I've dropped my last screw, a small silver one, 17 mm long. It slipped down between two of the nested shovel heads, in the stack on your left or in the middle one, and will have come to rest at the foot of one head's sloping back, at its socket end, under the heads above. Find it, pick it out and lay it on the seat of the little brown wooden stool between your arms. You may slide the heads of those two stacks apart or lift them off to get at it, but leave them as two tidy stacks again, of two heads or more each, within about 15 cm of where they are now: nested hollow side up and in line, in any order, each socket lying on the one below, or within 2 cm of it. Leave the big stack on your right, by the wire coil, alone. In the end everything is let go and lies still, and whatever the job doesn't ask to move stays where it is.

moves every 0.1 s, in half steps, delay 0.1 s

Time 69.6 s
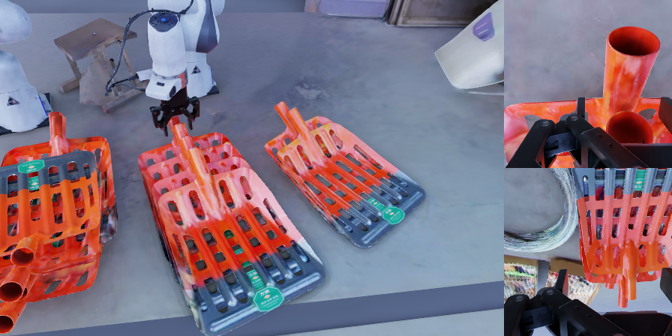C544 R333604425518587455592502540088e288563570 L452678472499600504589499545072e449536558

hold
hold
hold
L502468501
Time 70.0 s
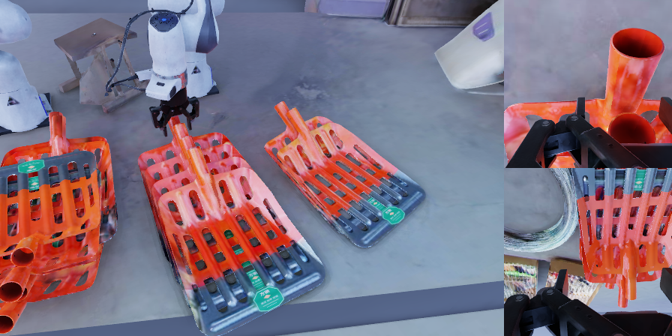C544 R333604425518587455592502540088e288563570 L452678472498600504589500546072e449536559

L502438501
L504394501493502495500
L504360501486502491500
L503346503481502489500
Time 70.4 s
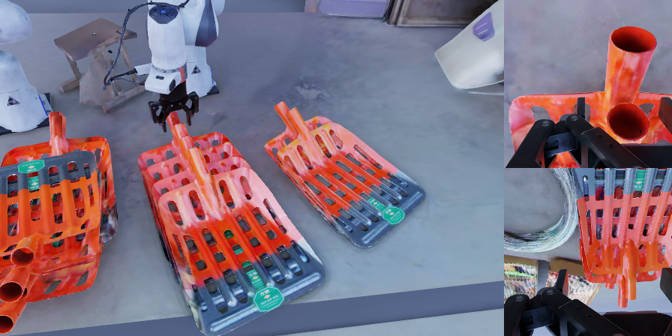C544 R333604425518587455592502540088e288563570 L452671471498600502589501546072e447535565

L504348508478502485500
L503378514481500487500
L505410517484500490500
L505452517492498493500
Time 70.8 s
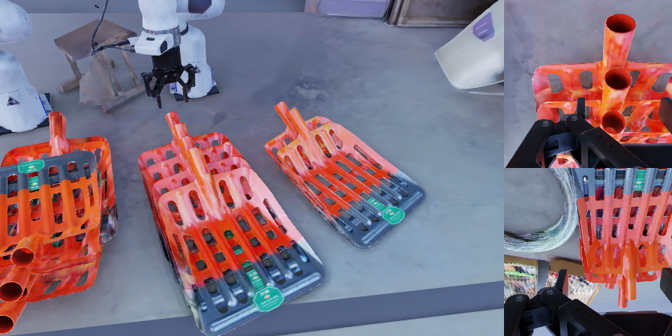C544 R333604425518587455592502540088e288563570 L452650470504599490589501545072e442536584

L506480513
L505496510
L504500508
L502500505
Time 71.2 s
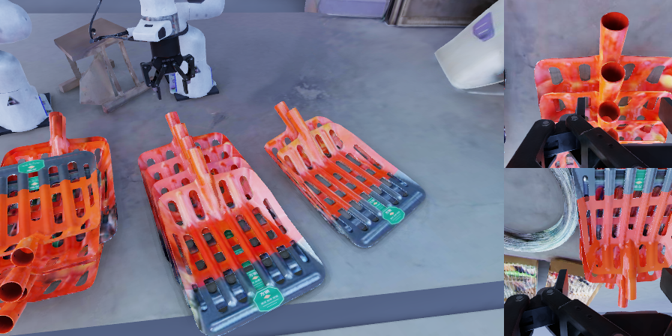C544 R333604425518587455592502540088e288563570 L452646471506599486589501545072e440538591

L503498503
L501498503
hold
L503496499
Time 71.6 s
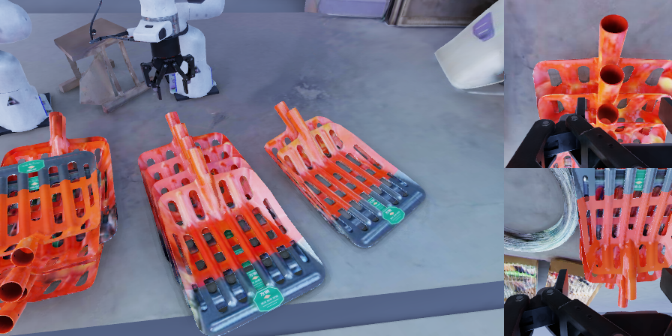C544 R333604425518587455592502540088e288563570 L452646472506599487589501546072e440538591

L503496499
L503496497
L503496497
L503498497
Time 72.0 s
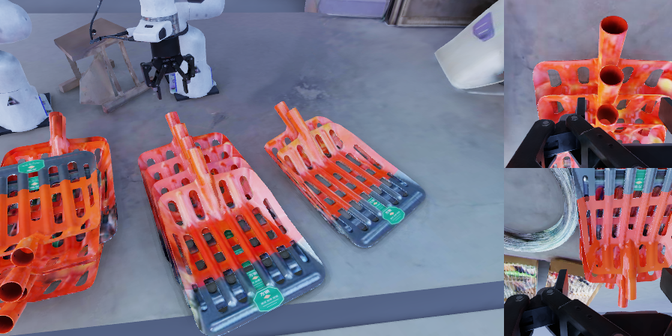C544 R333604425518587455592502540088e288563570 L452646472506599488589501546072e440538591

hold
L504500499
L504502499
L504502499
L504500499
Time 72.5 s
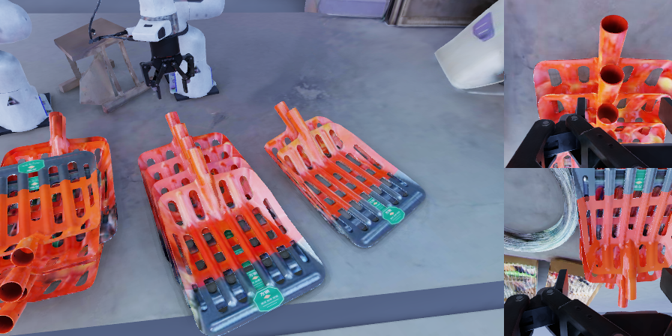C544 R333604425518587455592502540088e288563570 L452646472506599488589500546072e440538591

hold
hold
hold
hold
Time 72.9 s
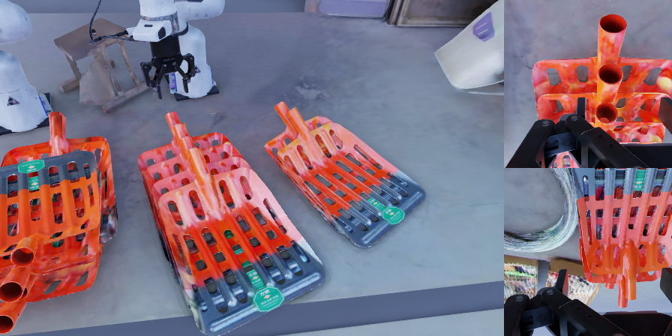C544 R333604425518587455592502540088e288563570 L452646472507599488589500546072e440538591

hold
hold
hold
hold
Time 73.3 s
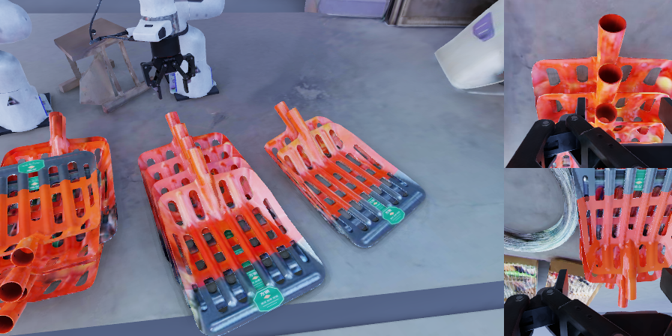C544 R333604425518587455592502540088e288563570 L452646472507599488589500546072e440538591

hold
hold
hold
hold
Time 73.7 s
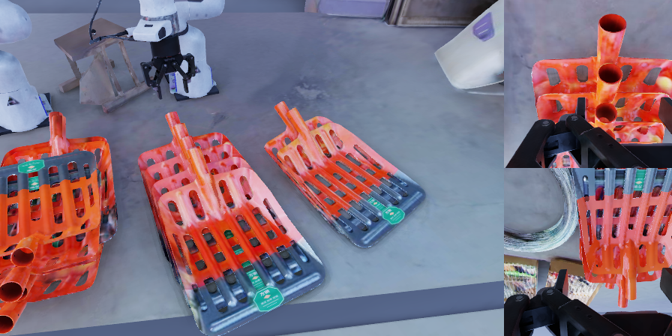C544 R333604425518587455592502540088e288563570 L452645472507599488589500546072e440538591

done
